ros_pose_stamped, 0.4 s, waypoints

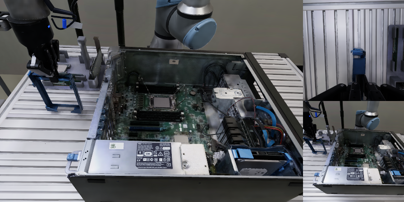R 344 -353 144, 0 1 -100, -100 4 0, 9. Camera 757 -111 482, -69 6 -72, 3 100 5
pose: {position: {x: 0.3441, y: -0.3528, z: 0.1445}, orientation: {x: -0.692, y: 0.722, z: 0.002, w: 0.003}}
gripper: {position: 0.0093}

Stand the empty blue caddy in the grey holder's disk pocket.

pose: {position: {x: 0.2021, y: -0.4186, z: 0.1945}, orientation: {x: -0.695, y: 0.719, z: 0.004, w: -0.001}}
gripper: {position: 0.0000}
